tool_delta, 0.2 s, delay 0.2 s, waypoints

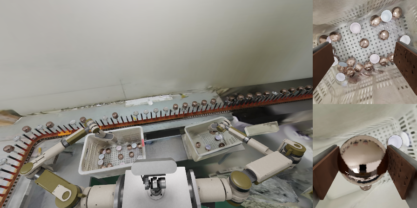R 513 1129 664, 1 95 33, 100 1 -7, 52. L -412 1029 518, 5 98 21, 98 0 -19, 73. Camera 1379, -2 74 67, 100 3 0

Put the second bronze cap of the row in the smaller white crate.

R479510590500500497490 L499499502501499500499
